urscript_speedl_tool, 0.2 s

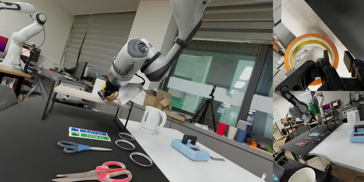R -136 69 673, -30 56 77, -48 61 -63, 34. Camera 264, 0 0 100, 95 -30 0

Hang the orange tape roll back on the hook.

speedl(in_tool([0.010, 0.002, -0.111, 0.00, -0.03, -0.02]), a=5)
rq_move(130)
